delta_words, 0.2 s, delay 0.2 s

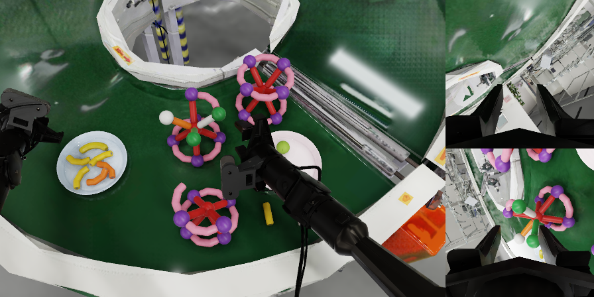R 29 644 345, -43 50 76, 3 84 -53, 52. L -438 643 429, -23 38 90, -80 -60 5, 41. Camera 838, -1 90 44, 100 1 0

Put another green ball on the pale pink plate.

R left 83 down 19 near 11 tipnear 11 ccw 4 tipright 4 open 1 L right 130 down 4 away 12 tipaway 14 cw 27 open 1
